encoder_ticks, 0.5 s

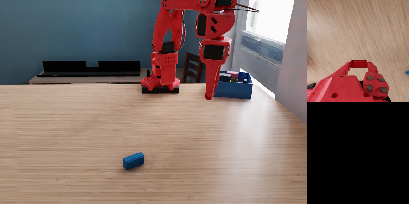R joints -24 15 -17 91 -46, 208 90 84, 0 0 -100, 91 -41 0, 31. Camera 653 -26 238, -92 1 -38, 1 100 0
1769,2224,1859,3082,1524,31

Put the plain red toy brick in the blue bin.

1330,2132,1989,3044,1661,20
